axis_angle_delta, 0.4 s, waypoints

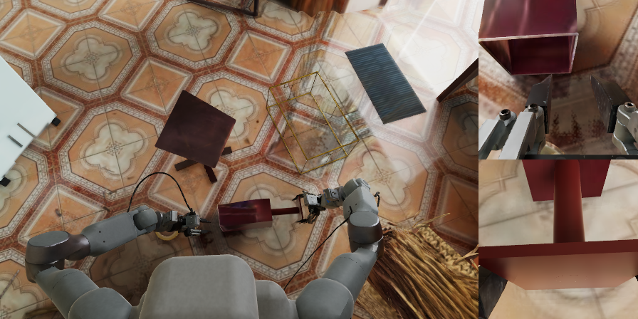R 415 -307 66, -5 69 -72, 100 6 0, 97. L 351 59 103, 4 -74 -67, -100 -6 0, 35. Camera 40 -46 1511, 40 -2 -92, -3 -100 1

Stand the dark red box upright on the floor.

right position: 0.1 0.2 -0.8; rotation: 0.84 -0.54 0.09 0.5; gripper: 5.6
left position: -0.2 -3.1 -2.3; rotation: -0.05 -0.77 0.63 0.7; gripper: 3.6
